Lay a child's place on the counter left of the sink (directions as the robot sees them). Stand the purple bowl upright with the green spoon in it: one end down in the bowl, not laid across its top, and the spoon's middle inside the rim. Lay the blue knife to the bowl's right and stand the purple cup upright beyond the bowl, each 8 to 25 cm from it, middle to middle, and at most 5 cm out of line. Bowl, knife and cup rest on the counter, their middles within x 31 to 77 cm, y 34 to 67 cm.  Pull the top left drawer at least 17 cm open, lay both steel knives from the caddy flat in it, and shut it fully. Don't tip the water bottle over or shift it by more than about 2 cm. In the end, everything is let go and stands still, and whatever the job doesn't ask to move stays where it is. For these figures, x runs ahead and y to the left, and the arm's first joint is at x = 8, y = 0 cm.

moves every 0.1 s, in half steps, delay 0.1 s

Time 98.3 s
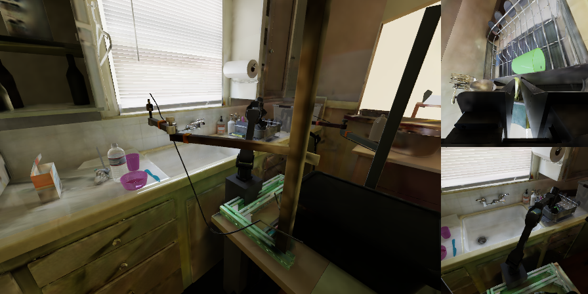C520 R577574602509561578554563444007

R511472484513500512500
R511472484508500509505
R513472485
R510470486
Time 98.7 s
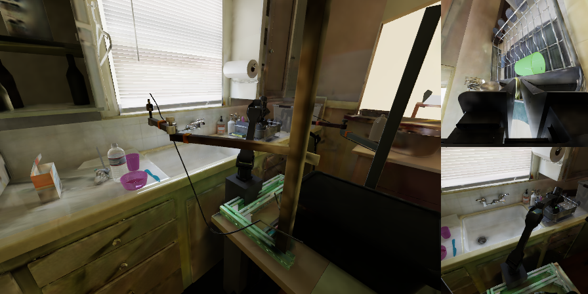C520 R580570599506557582549570448006

R510470486
R510470486
R513472485
R510476488
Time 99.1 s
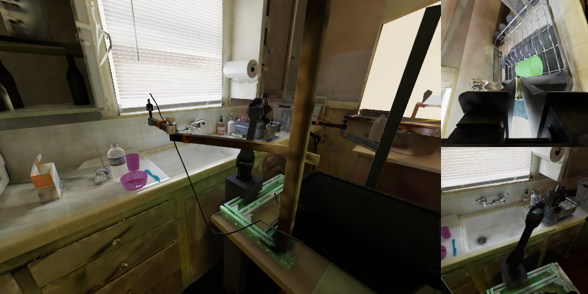C520 R582565596506557582549570448006

R507476490502500499500
R505472489
R506468487505500497500
R508468486
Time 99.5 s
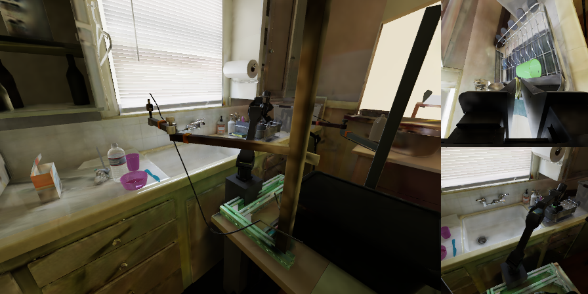C520 R584560594506557582549570448006

R506470487
R508468488504500499500
R506468487
R505474489505500497500
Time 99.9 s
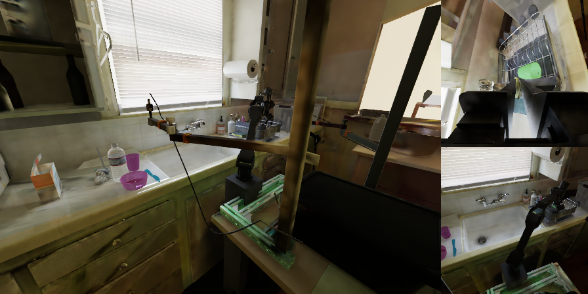C520 R585555592507555583550571450006

R503472490
R503470490505500497500
R501466490507500498500
R501468490507500496500
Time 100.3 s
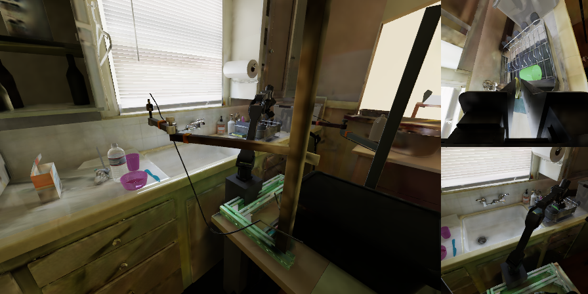C520 R586550590507553585551571451006

R501466490507500496500
R501468490505500497500
R501468490505500497500
R501466490507500498500
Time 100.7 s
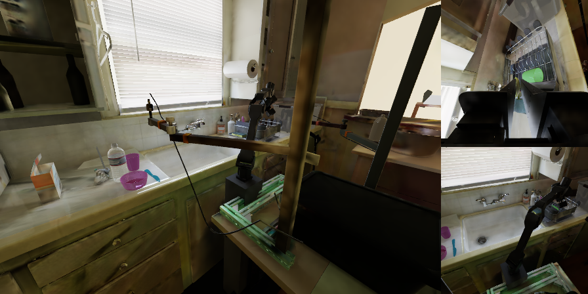C520 R587544588509549587552572454005

R502478494
R501488498
hold
hold
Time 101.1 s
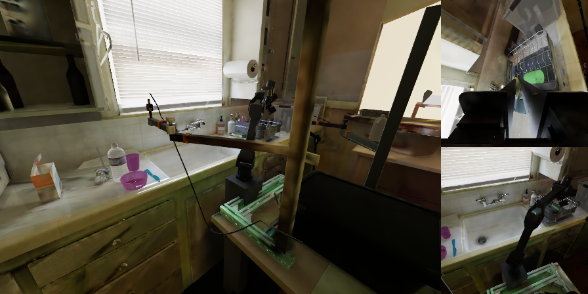C520 R587541587509547588553573456005

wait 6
R487498500499498502500
R449498503500494508500
R394498504499488516500
R346500498496484526500
R307498484494482534500
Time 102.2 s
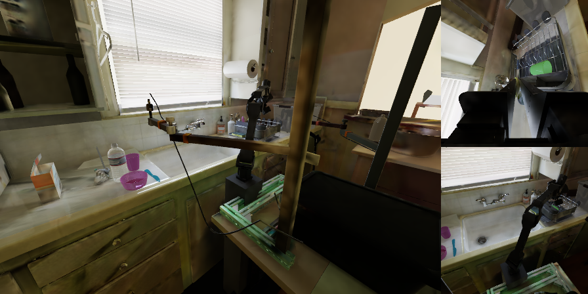C520 R573540588501548588549576458005

R277500462490478541500
R260506436485476543500
R257512406479474544500
R264520377475474543500
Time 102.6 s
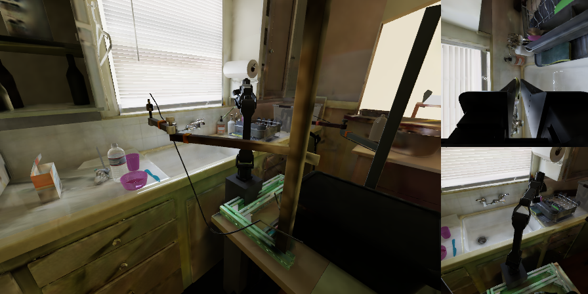C520 R527539578474551582533584458005

R281524353469474541500
R307532335466474538500
R337536326463476533500
R369542325462478528500
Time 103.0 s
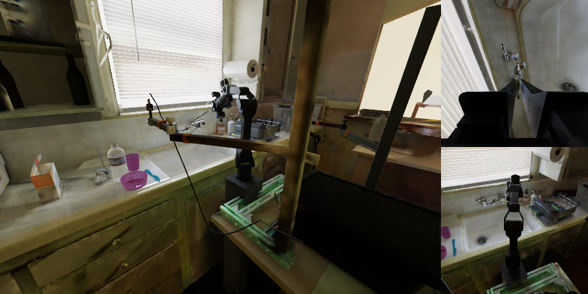C520 R484544548447556564519581445005

R401542335464480523500
R430540351468484515500
R451534377474486511500
R471528410479490508500
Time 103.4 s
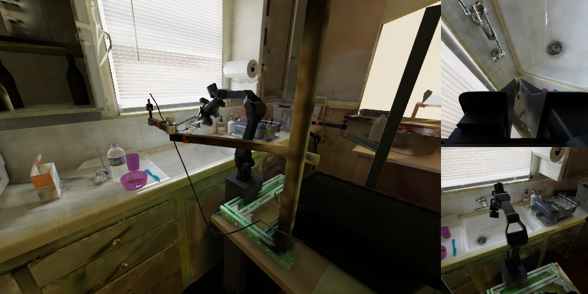C520 R464551516432559543516569430005

R486518448488494505500
R496506478
R500502494
hold
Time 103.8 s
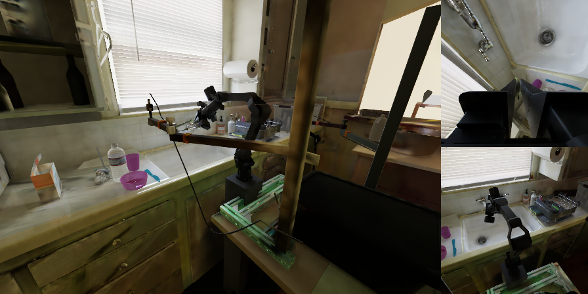C520 R461553506429560536516565425005

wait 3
R490504497501498498500
R462518487499490496500
R426532467497480495500
R395548446498470493500
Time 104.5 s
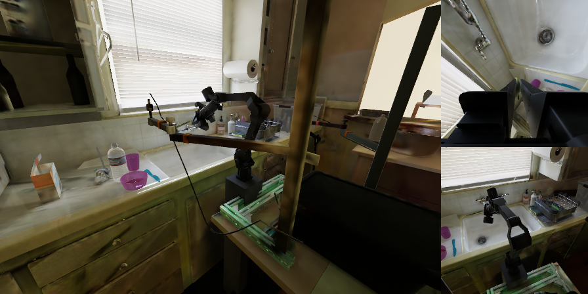C520 R457556504428562533521564426005

R376564421497464489500
R367578395500460487500
R370586371500458487500
R383590354502456488500
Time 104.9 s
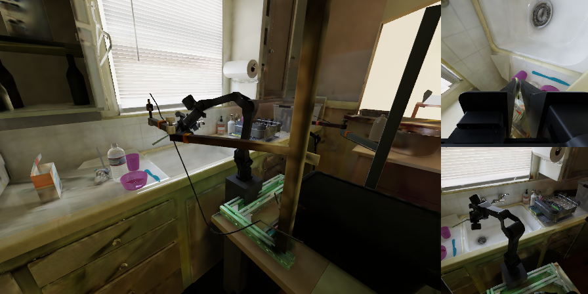C520 R432570486427567513544561434005

R406588353502460488500
R429578362503466490500
R452562388502474492500
R475538432501484496500
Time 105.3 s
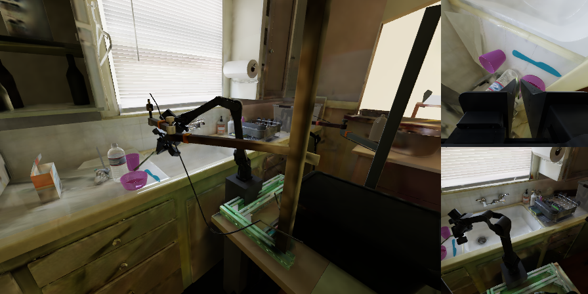C520 R415587458432573495565557450005

R491514474500494500500
R497504495
hold
hold
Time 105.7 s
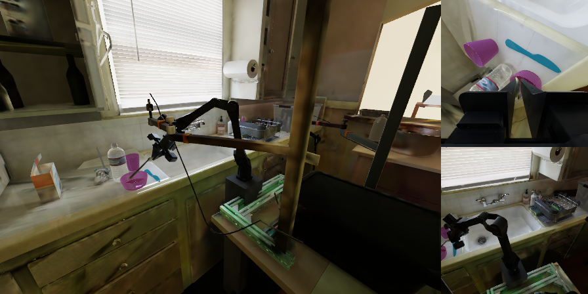C520 R413590452433573492567557453005

hold
R500510500
R500516500
R502520501
R502518501
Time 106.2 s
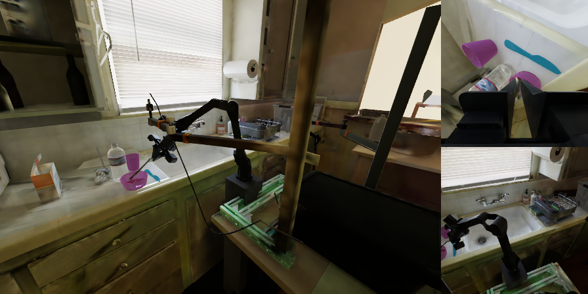C520 R413592452432573492567557453005

R499516502
R499510502
R502508501
R502510501
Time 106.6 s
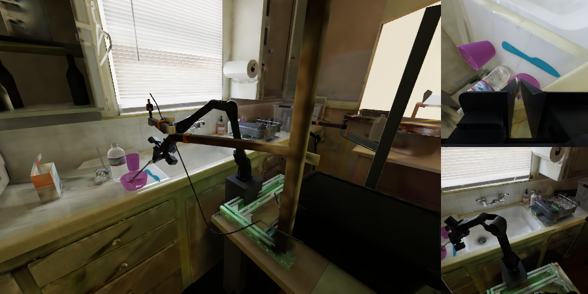C520 R413595452432573492567557453005

R499512502
R499514502
R502510501
R502510501
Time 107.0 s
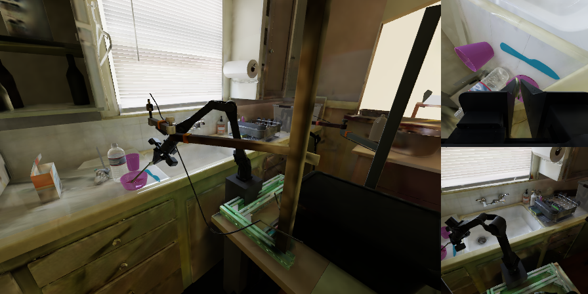C520 R413597452432573492567557453005

R499510502
R499510502
R502510501
R502510501
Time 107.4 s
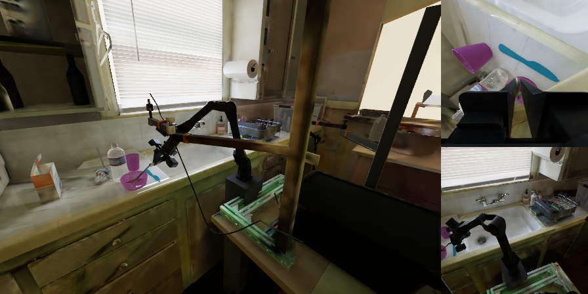C520 R413598452432573492567557453005

R499510502
R499510502
R500512500
R502508501500500500535
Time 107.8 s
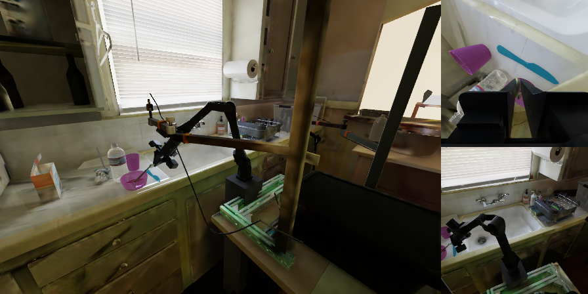C520 R413600453432573493567557453005

R500504500500500500535
R500500500500500500524
hold
hold
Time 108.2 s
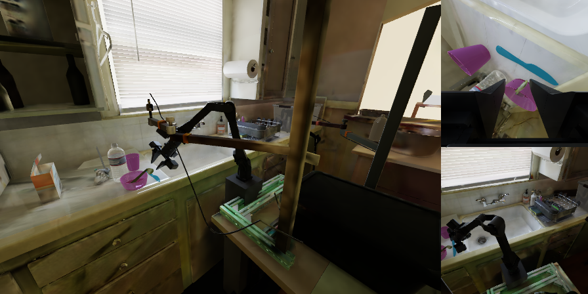C520 R413601453432573493567557453041

hold
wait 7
R514480502
R546438508
R574408512
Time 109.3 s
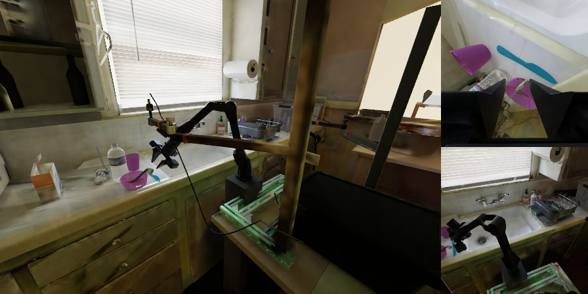C520 R415598453432573493567557453040

R569424508
R534466504
R508494500
hold
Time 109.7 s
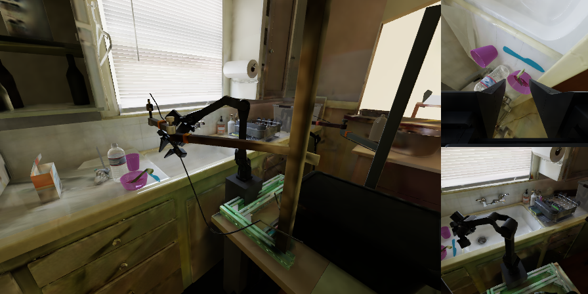C520 R425585454432573493567557452040

hold
hold
hold
hold
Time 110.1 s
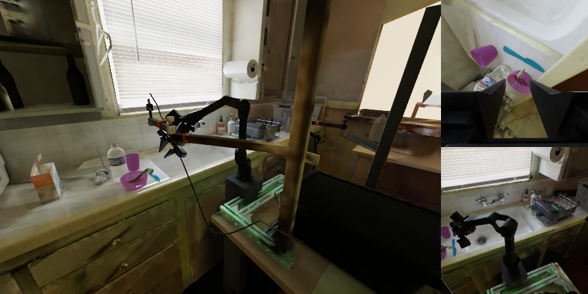C520 R425585454432573493567557452040

hold
hold
hold
hold
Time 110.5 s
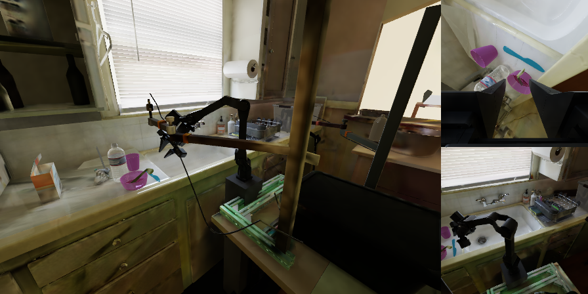C520 R425585454432573493567557452040

hold
hold
hold
hold
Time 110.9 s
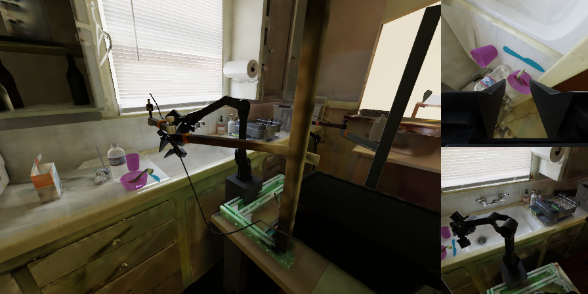C520 R425585454432573493567557452040

done
